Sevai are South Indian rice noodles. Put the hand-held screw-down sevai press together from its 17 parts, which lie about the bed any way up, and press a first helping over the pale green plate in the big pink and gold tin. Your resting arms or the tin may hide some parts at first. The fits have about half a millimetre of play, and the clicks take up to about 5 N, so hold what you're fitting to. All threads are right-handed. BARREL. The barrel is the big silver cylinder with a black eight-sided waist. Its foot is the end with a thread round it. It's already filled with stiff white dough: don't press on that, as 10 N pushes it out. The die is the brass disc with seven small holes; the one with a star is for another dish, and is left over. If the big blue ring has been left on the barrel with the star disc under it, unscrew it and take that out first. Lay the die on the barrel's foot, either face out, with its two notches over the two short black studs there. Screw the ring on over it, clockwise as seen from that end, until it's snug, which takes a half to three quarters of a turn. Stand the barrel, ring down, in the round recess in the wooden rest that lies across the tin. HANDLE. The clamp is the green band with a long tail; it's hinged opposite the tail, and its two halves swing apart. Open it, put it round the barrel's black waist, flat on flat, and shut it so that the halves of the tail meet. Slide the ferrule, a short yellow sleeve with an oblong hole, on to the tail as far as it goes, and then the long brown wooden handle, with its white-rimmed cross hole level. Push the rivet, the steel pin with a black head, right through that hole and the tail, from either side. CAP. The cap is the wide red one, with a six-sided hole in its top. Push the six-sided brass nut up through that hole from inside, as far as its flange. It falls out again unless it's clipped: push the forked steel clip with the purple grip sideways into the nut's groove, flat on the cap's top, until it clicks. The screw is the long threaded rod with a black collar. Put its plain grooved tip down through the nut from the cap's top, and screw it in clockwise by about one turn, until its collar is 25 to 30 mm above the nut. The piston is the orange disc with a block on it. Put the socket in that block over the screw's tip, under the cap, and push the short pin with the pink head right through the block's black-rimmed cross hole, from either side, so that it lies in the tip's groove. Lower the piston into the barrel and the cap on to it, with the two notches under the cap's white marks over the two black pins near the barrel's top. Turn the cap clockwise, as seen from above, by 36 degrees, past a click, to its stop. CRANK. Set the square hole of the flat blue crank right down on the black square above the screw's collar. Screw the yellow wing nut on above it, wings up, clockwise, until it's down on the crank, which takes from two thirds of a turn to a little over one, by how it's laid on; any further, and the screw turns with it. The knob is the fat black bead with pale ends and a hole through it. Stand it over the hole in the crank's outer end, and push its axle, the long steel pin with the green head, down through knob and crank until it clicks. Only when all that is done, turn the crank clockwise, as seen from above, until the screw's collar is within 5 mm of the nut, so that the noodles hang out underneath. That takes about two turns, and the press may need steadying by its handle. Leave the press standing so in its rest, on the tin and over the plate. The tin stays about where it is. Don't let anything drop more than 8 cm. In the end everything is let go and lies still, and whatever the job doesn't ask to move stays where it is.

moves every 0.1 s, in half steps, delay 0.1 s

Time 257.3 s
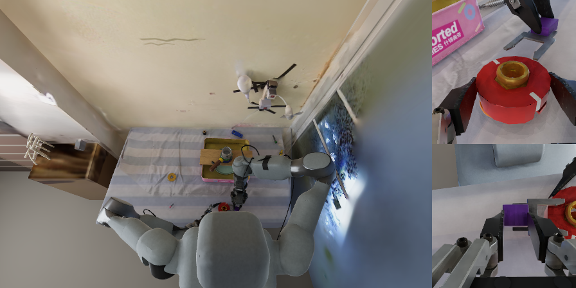C564 R525807293494586449401501513026e601694314 L508814295576535554555508417068e383730275

L493500508491500491490
L493500508491498491490
L493502508494498494490
L496504504
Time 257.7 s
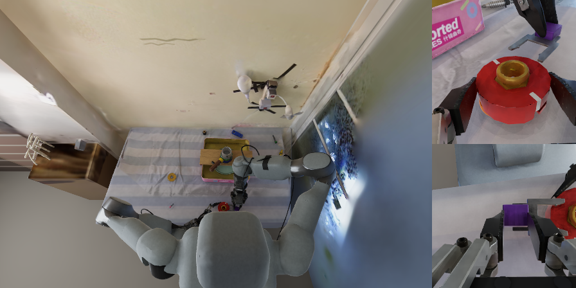C564 R525807293494586449401501513026e601694314 L508814296578534552555500417068e383729275

L496506504e495502488
L500500500
L500500500
hold
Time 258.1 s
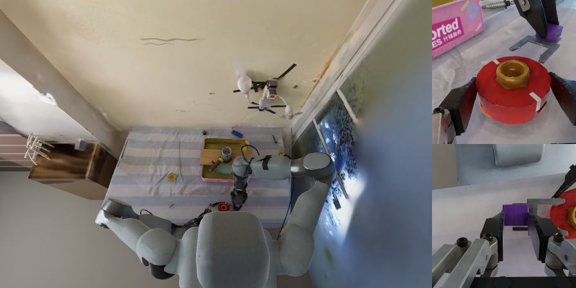C564 R525807293494586449401501513026e601694314 L508814296578534552555500417068e382730274

hold
hold
R494502500
R490502499
R486504499
